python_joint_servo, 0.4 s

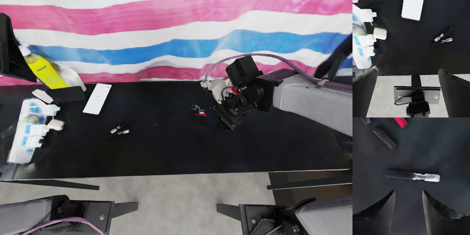R joints 23 98 64 -40 -8 -23, 300 -172 45, 20 24 -95, 74 -68 -1, 39. L joints 12 86 112 -87 5 9, 278 357 305, 48 1 -88, 3 -100 1, 87. Camera 57 -2 551, 46 2 -89, 2 -100 -1
right.servo_j([0.400, 1.708, 1.115, -0.694, -0.144, -0.408])
right.gripper.move(0.039)
left.servo_j([0.210, 1.501, 1.947, -1.520, 0.094, 0.152])
left.gripper.move(0.087)

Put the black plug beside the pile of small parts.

right.servo_j([0.337, 1.858, 1.346, -1.027, -0.393, -1.502])
right.gripper.move(0.038)
